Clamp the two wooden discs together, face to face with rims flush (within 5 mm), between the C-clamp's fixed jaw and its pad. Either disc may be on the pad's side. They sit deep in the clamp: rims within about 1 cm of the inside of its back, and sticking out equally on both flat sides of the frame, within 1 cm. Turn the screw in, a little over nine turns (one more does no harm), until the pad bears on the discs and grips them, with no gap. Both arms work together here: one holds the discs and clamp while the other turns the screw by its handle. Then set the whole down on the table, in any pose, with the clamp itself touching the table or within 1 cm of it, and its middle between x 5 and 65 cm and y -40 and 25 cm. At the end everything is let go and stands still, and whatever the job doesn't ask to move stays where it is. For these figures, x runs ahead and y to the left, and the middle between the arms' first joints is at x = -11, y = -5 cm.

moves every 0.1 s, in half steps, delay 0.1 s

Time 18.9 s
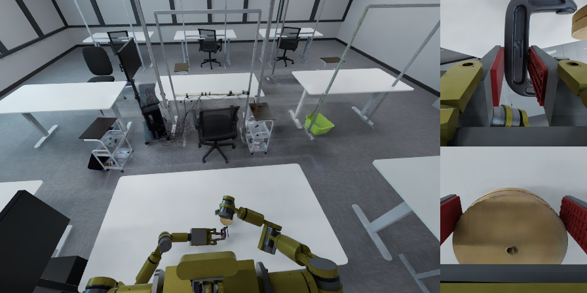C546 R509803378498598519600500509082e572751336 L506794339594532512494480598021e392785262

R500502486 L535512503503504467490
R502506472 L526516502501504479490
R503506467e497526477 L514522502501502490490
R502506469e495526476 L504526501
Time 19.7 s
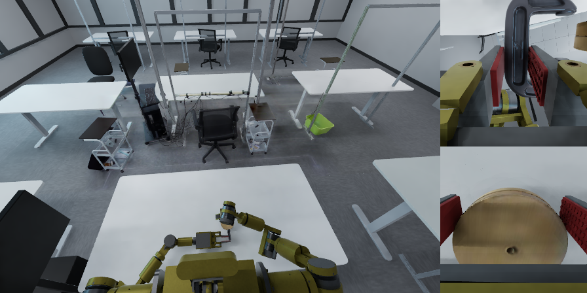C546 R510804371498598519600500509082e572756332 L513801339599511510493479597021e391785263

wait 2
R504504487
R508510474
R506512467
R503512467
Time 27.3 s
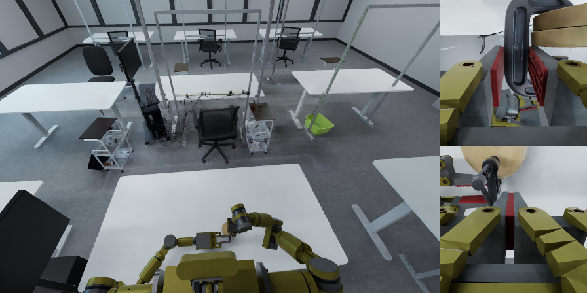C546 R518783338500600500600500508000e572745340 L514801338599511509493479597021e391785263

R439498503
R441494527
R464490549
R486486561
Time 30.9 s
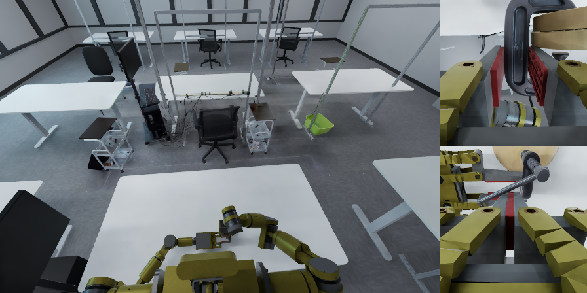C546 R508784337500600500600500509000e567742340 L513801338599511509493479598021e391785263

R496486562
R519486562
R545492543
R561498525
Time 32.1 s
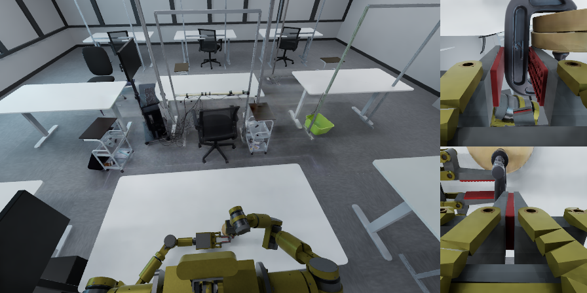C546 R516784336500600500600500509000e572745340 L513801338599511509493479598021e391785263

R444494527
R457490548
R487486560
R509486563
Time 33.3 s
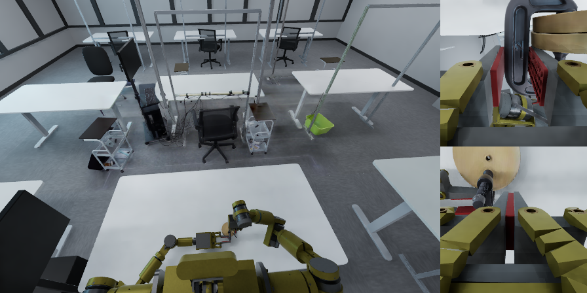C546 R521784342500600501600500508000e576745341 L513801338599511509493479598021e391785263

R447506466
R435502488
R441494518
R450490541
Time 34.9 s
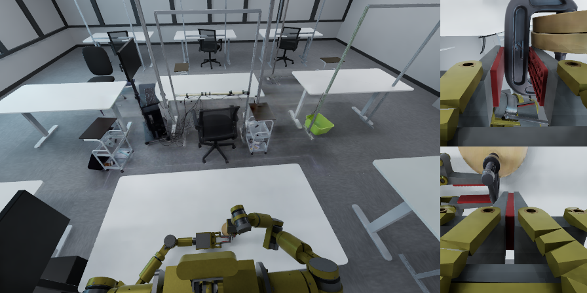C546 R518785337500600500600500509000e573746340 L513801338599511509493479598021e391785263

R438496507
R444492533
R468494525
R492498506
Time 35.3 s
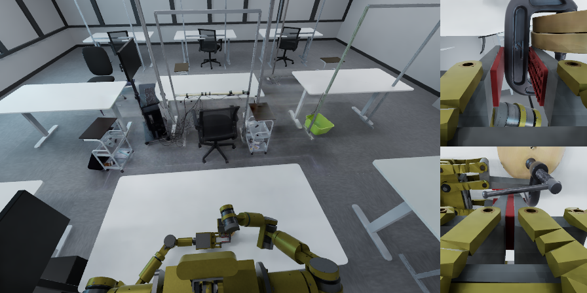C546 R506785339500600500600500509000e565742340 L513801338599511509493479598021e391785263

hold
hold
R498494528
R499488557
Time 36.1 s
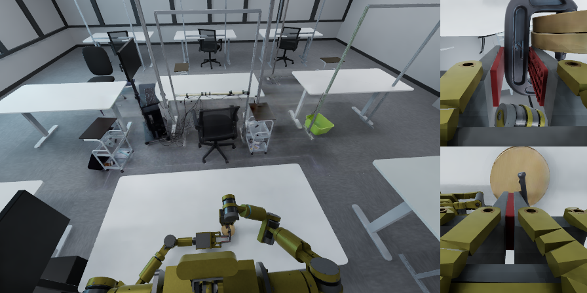C546 R511782351500600501600500509000e570739343 L513801338599511509493479597021e391785263

R554508472
R541512451
R511514439
R487514438
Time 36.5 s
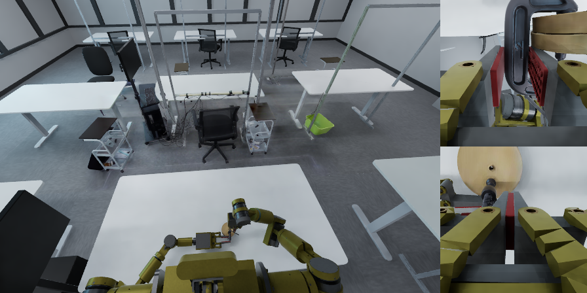C546 R521784344500600501600500508000e576744342 L513801338599511509493479597021e391785263

R461510451
R443506468
R438500499
R440494523
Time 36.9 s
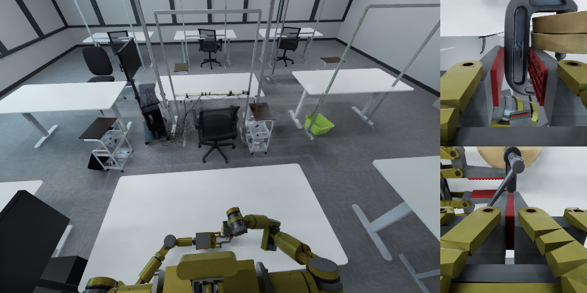C546 R512786336500600500600500509000e570746339 L513801338599511509493479598021e391785263

R460488545
R479486560
R510488562
R535490556
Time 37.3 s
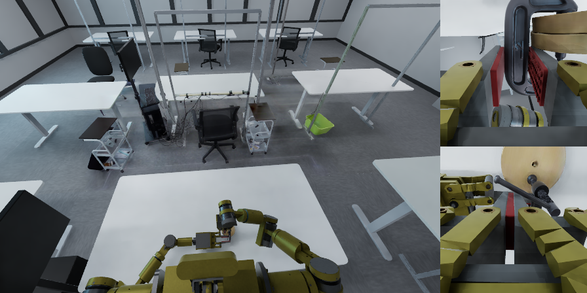C546 R505784345500600500600500510000e566740342 L513801338599511509493479598021e391785263

R555496533
R565500510
R557506480
R550510459
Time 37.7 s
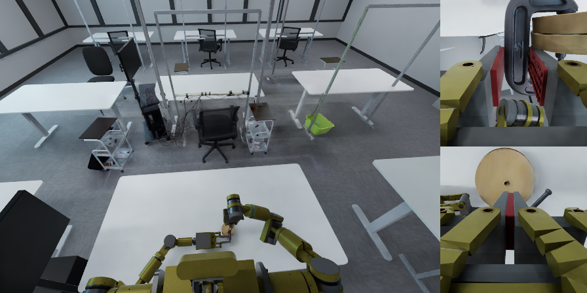C546 R515782351500600501600500509000e573740344 L513801338599511509493479597021e391785263

R521514443
R497514436
R468510447
R448508459
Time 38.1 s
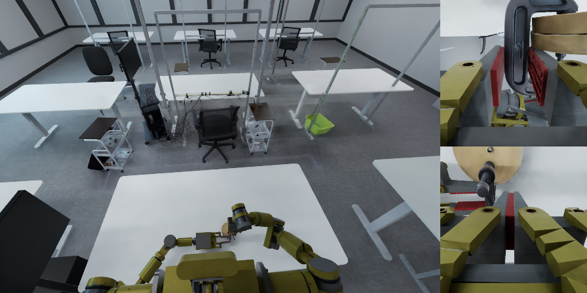C546 R519785339500600501600500508000e575746340 L513801338599511509493479598021e391785263

R439502489
R437496512
R453490538
R470488557
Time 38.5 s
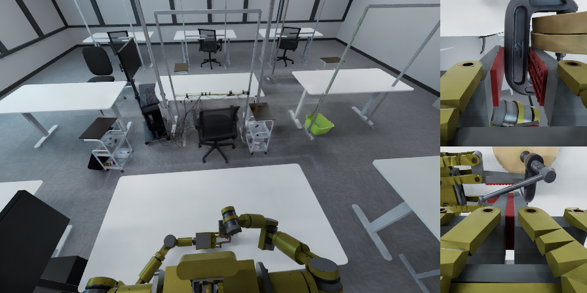C546 R507785338500600500600500509000e567744340 L513801338599511509493479598021e391785263

R502488562
R526488560
R549492541
R564498520
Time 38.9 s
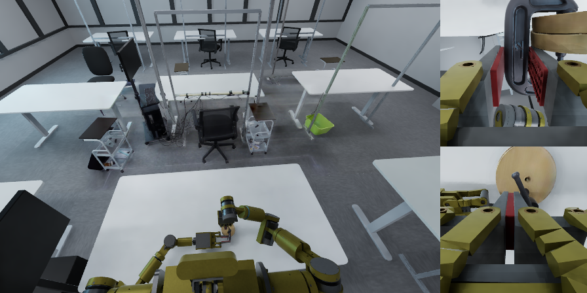C546 R508783350500600501600500509000e569739343 L513801338599511509493479598021e391785263

R561504489
R556510467
R530514448e511540477
R508514436e491538475
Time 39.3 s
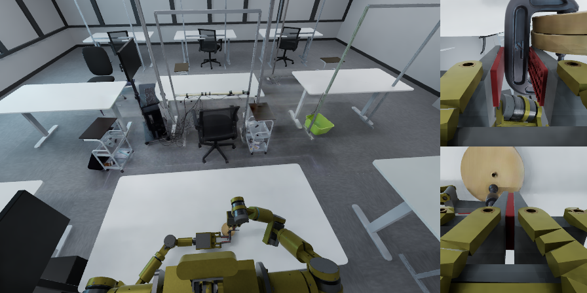C546 R520784347500600501600500508000e576744342 L513801338599511509494478597021e391785263

R476512441
R455510452
R440504479
R434498503
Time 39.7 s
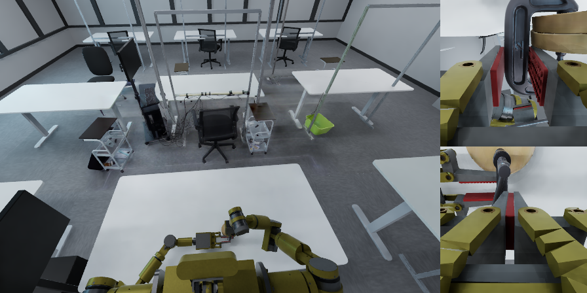C546 R515786336500600501600500508000e571747339 L513801338599511509493479598021e391785263

R448492531
R463488550
R492486561
R514486563
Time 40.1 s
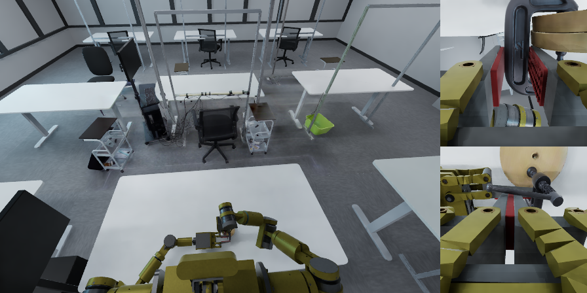C546 R505785343500600500600500510000e566742340 L513801338599511510493479598021e391785263

R541490547
R560496530
R537500513
R511500505
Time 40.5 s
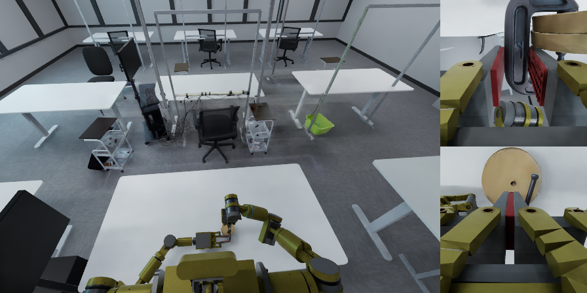C546 R513783352500600501600500509000e571740343 L513801339599511510493479597021e391785263

hold
hold
R497486500
R496472499
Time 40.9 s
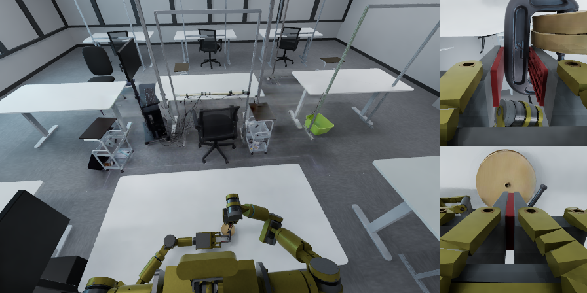C546 R514783352500600501600500509000e573740344 L513801339599511510493479597021e391785263

R520456511
R544444523
R582456539 L500498503493500499490
R613474549e602484523 L499498504486500498490e488498513
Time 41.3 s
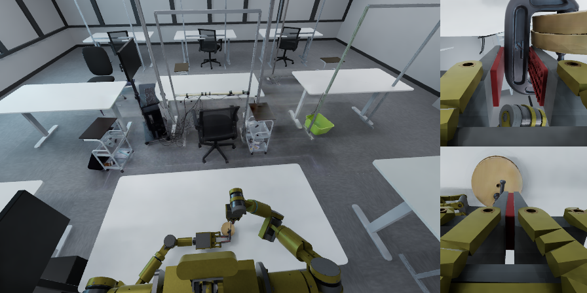C546 R520774355500600501600500509000e575736346 L513801338599511509493480598021e390785263

R614484548e608482520 L499496510470500494490e489498523
R602484544 L498496514457500493490
R569490529 L499494516459500494490
R541494517 L499496513464500494490
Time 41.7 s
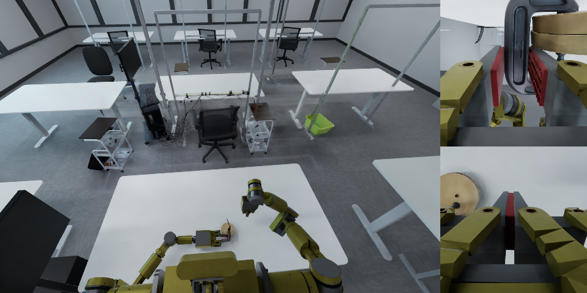C546 R542770364500600500600500509000e593733349 L513801340599509507492505600021e390784267

R517498508e530484503 L499500510479500496490
R506500503e523482505 L499506507493500499490
R504500501 L500508503
L500508500
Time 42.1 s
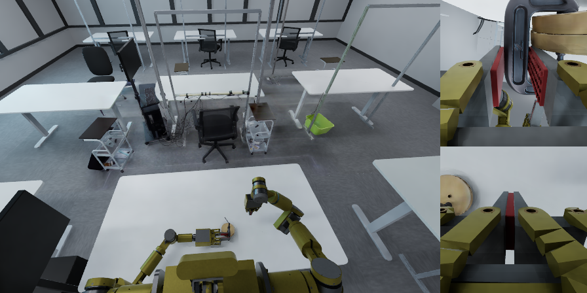C546 R545769366500600501600500509000e599731350 L513800342600507506493518598021e390784270

L500504500497500500514e489498506
L500502500497500500512e489498506
L499502499500500500511
L500500500500500500505
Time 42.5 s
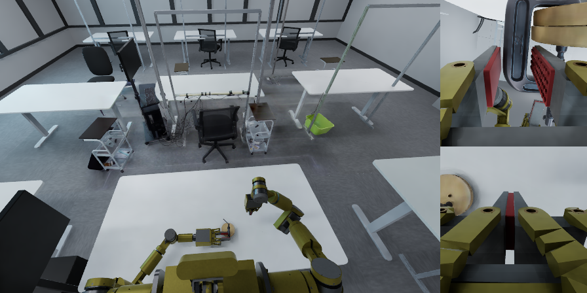C546 R545769366500600501600500509000e599731350 L513800343600506506493519598029e389784271

hold
hold
hold
hold
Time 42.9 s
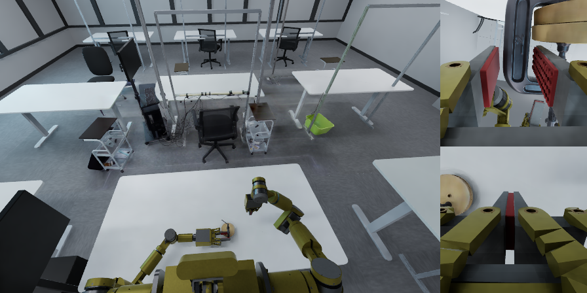C546 R545769366500600501600500509000e599731350 L513800343600506506493519598030e389784271

hold
hold
hold
hold
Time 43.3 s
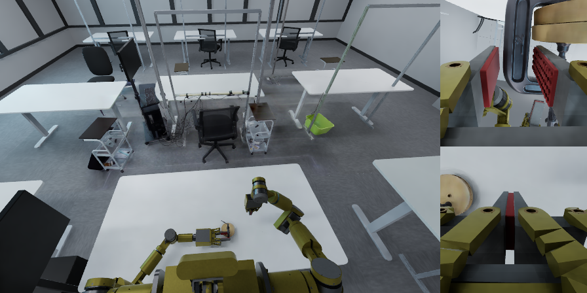C546 R545769366500600501600500509000e599731350 L513800343600506506493519598030e389784271

hold
hold
hold
hold
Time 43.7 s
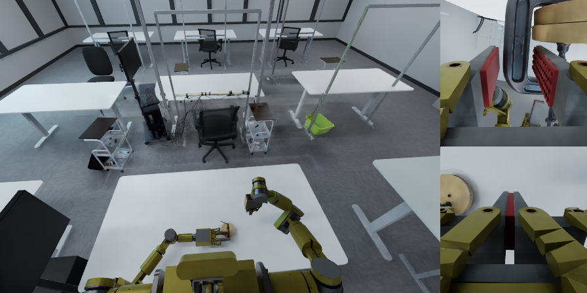C546 R545769366500600501600500509000e599731350 L513800343600506506493519598030e389784271

hold
hold
hold
L494498500
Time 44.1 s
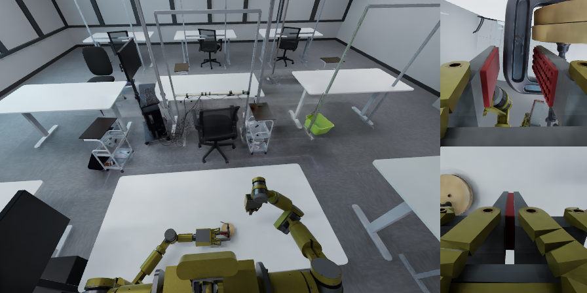C546 R545769366500600501600500509000e599731350 L513800343600506506493519598030e389784271

L489494500
L473494499
L460494498
L445494497
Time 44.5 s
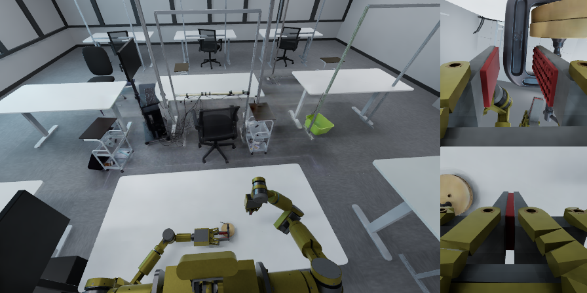C546 R545769366500600501600500509000e599731350 L509800343600507506493519598030e386783270

L432494496
L416494495
L406492494
L429494496
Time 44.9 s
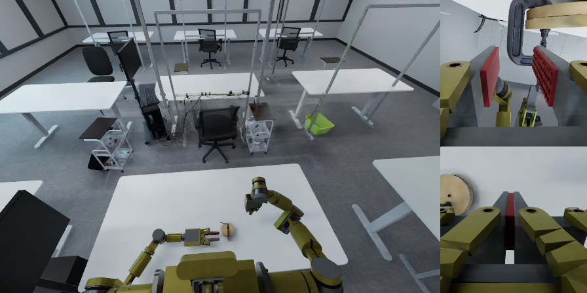C546 R545769366500600501600500509000e599731350 L494798341600506506493519598030e378783267

L455498498
L479500499
L494500500
hold
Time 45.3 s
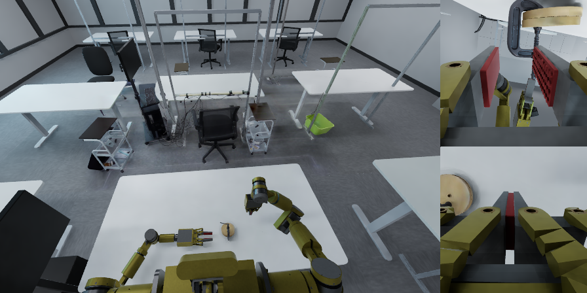C546 R545769366500600501600500509000e599731350 L486797341600507506492519598030e372782265

hold
hold
hold
hold
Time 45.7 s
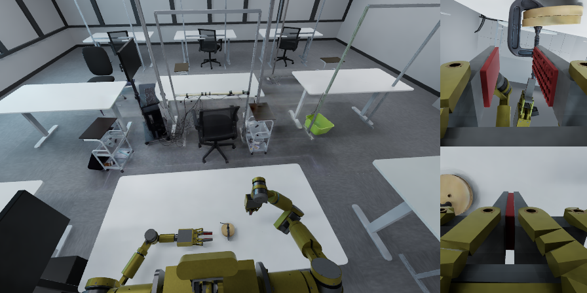C546 R545769366500600501600500509000e599731350 L486797341600507506493519598030e372782265

hold
hold
hold
hold
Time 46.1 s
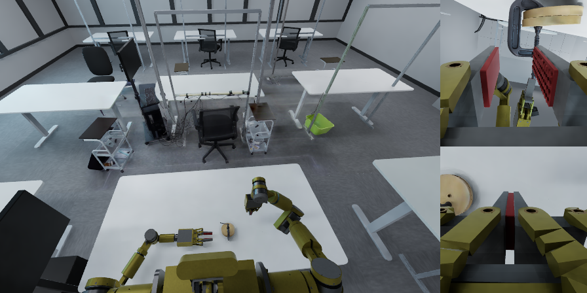C546 R545769366500600501600500509000e599731350 L486797341600507506493519598030e372782265

hold
hold
hold
hold
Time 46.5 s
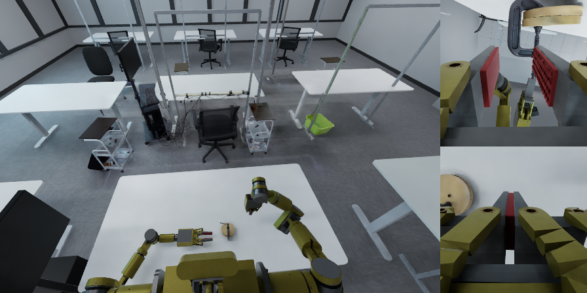C546 R545769366500600501600500509000e599731350 L486797341600507506493519598030e372782265

done
